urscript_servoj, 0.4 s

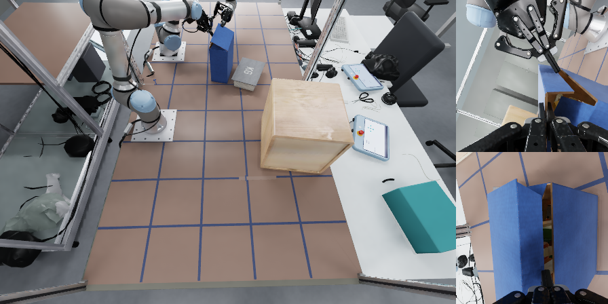R joints 146 -76 94 -121 -123 157, 362 137 284, 56 -13 -82, -79 20 -57, 0. L joints -62 -110 -100 -150 42 -113, 427 219 289, -25 -97 0, -37 9 -92, 4. Camera 421 -1124 993, 3 49 -87, 100 -3 2
servoj([2.5503, -1.3340, 1.6356, -2.1111, -2.1532, 2.7331]) # right
rq_move(255) # right
servoj([-1.0869, -1.9257, -1.7418, -2.6141, 0.7375, -1.9706]) # left
rq_move(244) # left

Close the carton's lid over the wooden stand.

servoj([2.5485, -1.3281, 1.6470, -2.1234, -2.1535, 2.7327]) # right
servoj([-1.0830, -1.9257, -1.7535, -2.5984, 0.7411, -1.9266]) # left
rq_move(255) # left
